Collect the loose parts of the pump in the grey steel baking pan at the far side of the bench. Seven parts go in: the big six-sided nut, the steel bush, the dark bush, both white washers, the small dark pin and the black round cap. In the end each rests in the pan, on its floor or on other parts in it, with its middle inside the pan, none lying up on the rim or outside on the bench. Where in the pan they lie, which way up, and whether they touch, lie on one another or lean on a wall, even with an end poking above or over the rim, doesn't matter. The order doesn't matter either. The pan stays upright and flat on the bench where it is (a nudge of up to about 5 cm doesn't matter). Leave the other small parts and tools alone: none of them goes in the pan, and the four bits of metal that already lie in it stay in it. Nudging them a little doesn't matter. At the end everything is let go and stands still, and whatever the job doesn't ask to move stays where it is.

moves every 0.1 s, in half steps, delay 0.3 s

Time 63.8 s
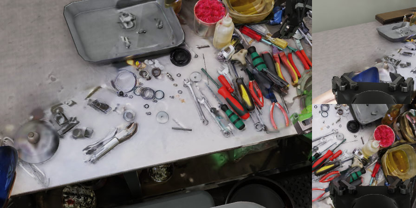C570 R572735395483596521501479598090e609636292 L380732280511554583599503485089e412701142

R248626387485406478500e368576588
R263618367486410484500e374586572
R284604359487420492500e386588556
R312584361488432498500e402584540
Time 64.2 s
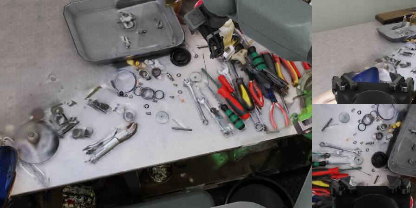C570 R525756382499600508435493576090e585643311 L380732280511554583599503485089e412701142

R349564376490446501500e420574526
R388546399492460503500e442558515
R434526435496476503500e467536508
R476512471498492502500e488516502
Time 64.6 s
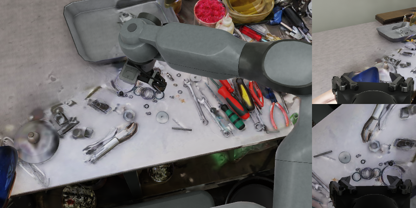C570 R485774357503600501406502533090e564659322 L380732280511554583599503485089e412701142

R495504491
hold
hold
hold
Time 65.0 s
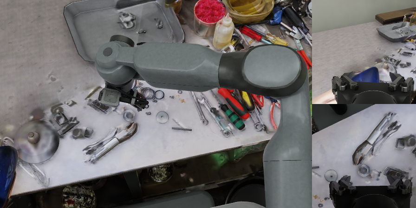C570 R474778345501600499402501519090e558666324 L380732280511554583599503485089e412701142

R502504498500500500460
R504508497500500500460
R511522495500500500469
R517534494500500500488
R515544494
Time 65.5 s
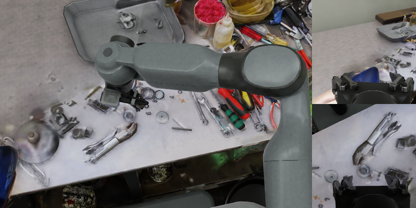C570 R474779345501600499402501519061e558666324 L380732280511554583599503485089e412701142

R511548495
R506542497
R504536499
R500522500
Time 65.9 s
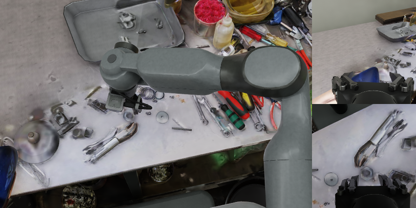C570 R476785344501600499402501519050e559669324 L380732280511554583599503485089e412701142

R500516500
R498508502e502516502
Re502512500
hold
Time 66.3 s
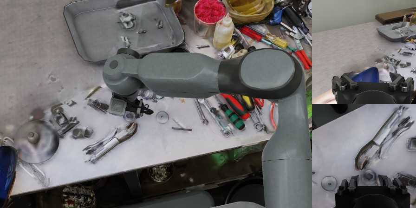C570 R477791344501600499402501519050e558672325 L380732280511554583599503485089e412701142

hold
hold
R502500502500500500460
R502500502500500500460
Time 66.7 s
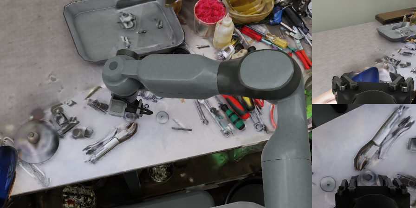C570 R476792344501600499402501518050e558674325 L380732280511554583599503485089e412701142

R500500500500500500461
R500500500500500500466
R500500500500500500466
R500500500500500500466
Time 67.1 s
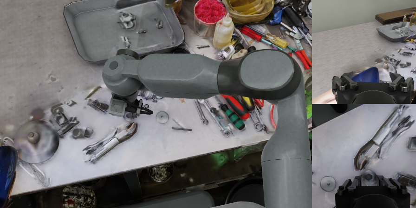C570 R477792344501600499402501519035e558674325 L380732280511554583599503485089e412701142

R500486502
R499472504
R501442526506500503490
R504420547510500503490
R509414586513500506490
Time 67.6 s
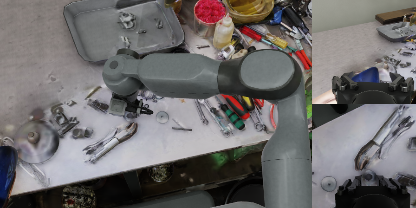C570 R477790344501600498402502519035e559672325 L380732280511554583599503485089e412701142

R509420614517500508490
R515440635519502509490
R514456639517502508490
R516478641517504508490
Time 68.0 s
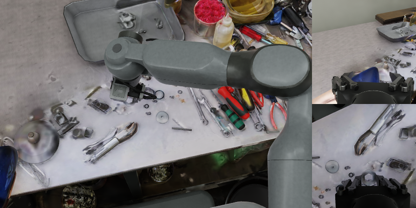C570 R478778355498600505402498517035e562667324 L380732280511554583599503485089e412701142

R518494643517504508490
R516520625513502506490
R515536615513502506490
R509554586511502506490
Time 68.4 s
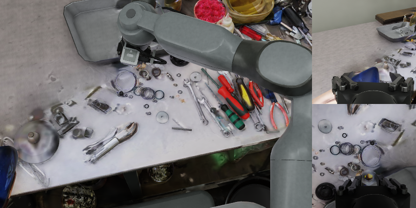C570 R480770384492598517402489517035e563666324 L380732280511554583599503485089e412701142

R510564562510502503490
R504562533506500503490
R502556516506500503490
R499538506e500532500
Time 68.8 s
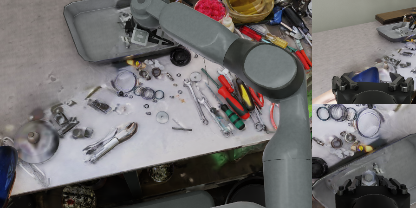C570 R483779407488595528403483517035e559674325 L380732280511554583599503485089e412701142

R500526498e500526500
R498512498
R500504502
hold
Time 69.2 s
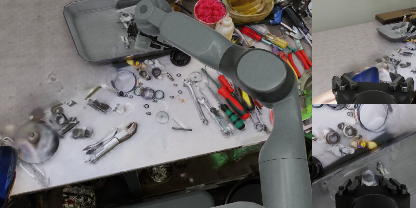C570 R483786409487594530403481516035e557680325 L380732280511554583599503485089e412701142

hold
hold
hold
R498498500500498500514
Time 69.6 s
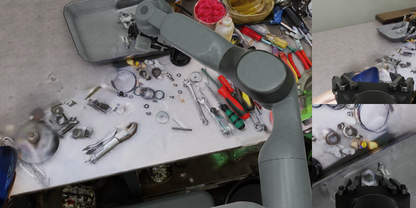C570 R484787410487594530403481516035e558681325 L380732280511554583599503485089e412701142

R498498500500500500509
R498498500500500500507
hold
hold
hold
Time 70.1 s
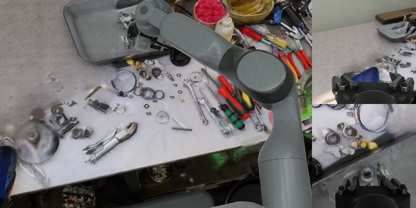C570 R483787409487594530403481516042e558681325 L380732280511554583599503485089e412701142

hold
R502484498
R504468497
R518444470488514496500
R535430444476526495500
R545446417471532494500
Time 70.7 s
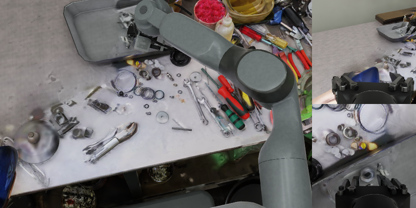C570 R483785408487595529403482515043e559679325 L380732280511554583599503485089e412701142

R559474399467538492500
R550518412469532492500
R536546438474526495500
R520550466486516496500
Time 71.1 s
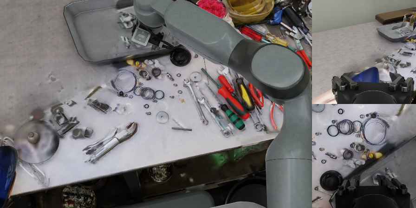C570 R492776394496599513408491538043e562674325 L380732280511554583599503485089e412701142

R512542485494506497500
R504522497
R502510498e492494501
Re494490499
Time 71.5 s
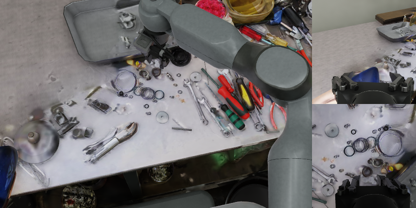C570 R498783383500600499415501552043e565677325 L380732280511554583599503485089e412701142

R501498504
hold
hold
hold
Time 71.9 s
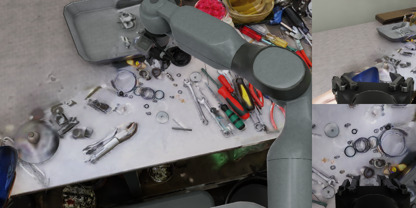C570 R498785383501600498415502553043e564677325 L380732280511554583599503485089e412701142

hold
R498512500
R498522500
R500536498
R502544496
R503536494
R502526496
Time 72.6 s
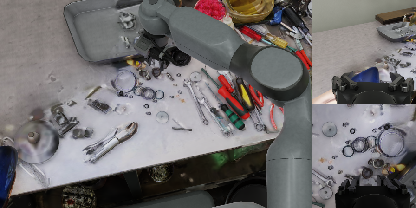C570 R497787383500600499415501553043e563678325 L380732280511554583599503485089e412701142

R500512498
R502506498e494494499
R502504498e496492499
hold
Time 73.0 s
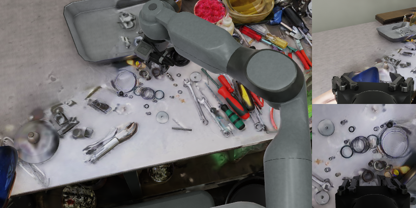C570 R498792383501600499415501553043e562680325 L380732280511554583599503485089e412701142

hold
hold
hold
R498500500500500500460
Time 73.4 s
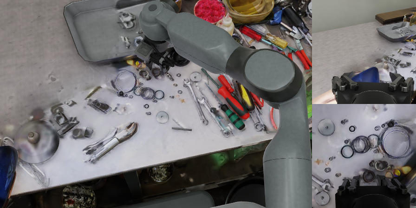C570 R498793383501600499415502553043e561680325 L380732280511554583599503485089e412701142

R498500500500500500460
R500500500500500500469
R502500500500500500473
R502500500500500500473
R500500500500500500473
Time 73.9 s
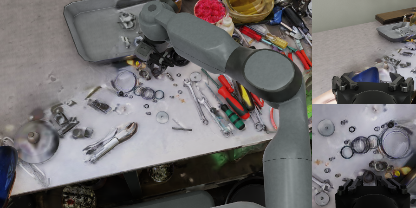C570 R498793383501600499415502552028e561680325 L380732280511554583599503485089e412701142

R500488502
R500474502
R500440516506500503490
R498414530511500506490
R496412566517500508490
R494424592519500509490
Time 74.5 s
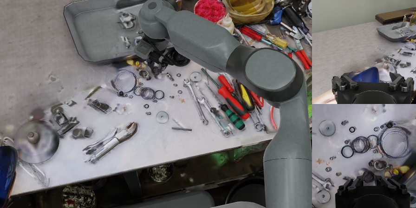C570 R498790383501600499415501552028e562678325 L380732280511554583599503485089e412701142

R494468606519502509490
R490502610517502508490
R494544580513502506490
R493568554511502506490
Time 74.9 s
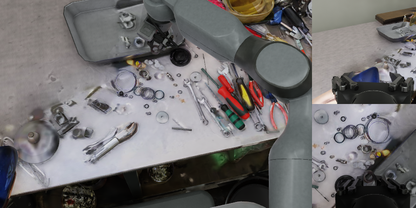C570 R496773401494599513415488551028e562673325 L380732280511554583599503485089e412701142

R497572524508500503490
R501564510506500503490
R500544500
R504530497
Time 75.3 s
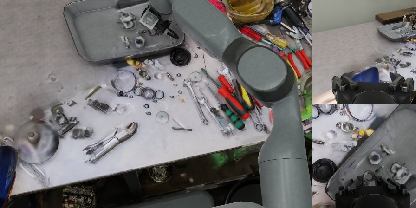C570 R495781414490597521416480551028e557679325 L380732280511554583599503485089e412701142

R504516499
R502508498
R500506498
R500506498
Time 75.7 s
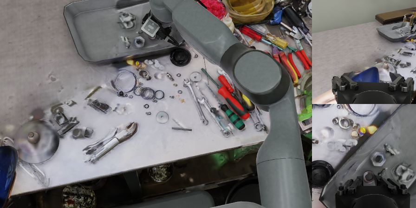C570 R495788415488597523416478550028e556683325 L380732280511554583599503485089e412701142

R500504498
R500504498
R500504498
hold
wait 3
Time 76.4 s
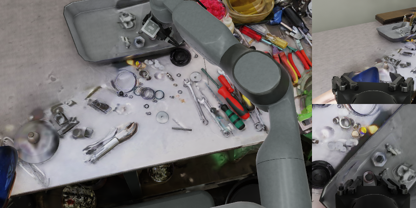C570 R495789415489597523416478550028e556684325 L380732280511554583599503485089e412701142

R500498500500500500517
R500498500500500500517
R500498500500500500514
R500498500500500500505
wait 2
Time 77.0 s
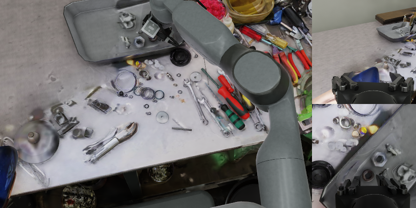C570 R495789415489597523416478550040e556684325 L380732280511554583599503485089e412701142

hold
R500486500
R500472498
R496448481501484494500
R493432463499470490500
R485440429498454486500
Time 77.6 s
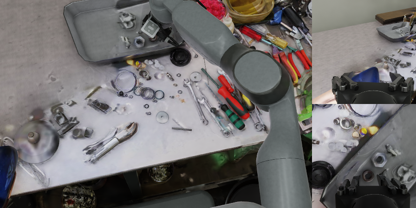C570 R495788414489597523416479550043e557682325 L380732280511554583599503485089e412701142

R484456405496446481500
R482488389494444481500
R482508391494444481500
R485530411496452483500
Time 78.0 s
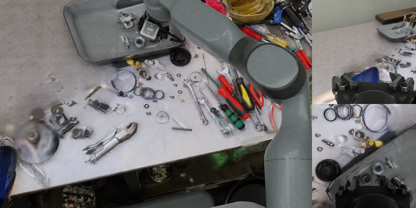C570 R493777403492598519405487527043e561673325 L380732280511554583599503485089e412701142

R486538434498462488500e496510501
R493534463497478494500e498520504
R493532479496492499500
R499518494
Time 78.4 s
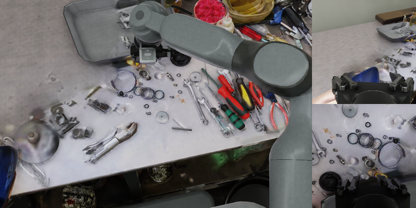C570 R490781382499599515401501488043e563668324 L380732280511554583599503485089e412701142

R499508496
hold
hold
R500514500500500500494
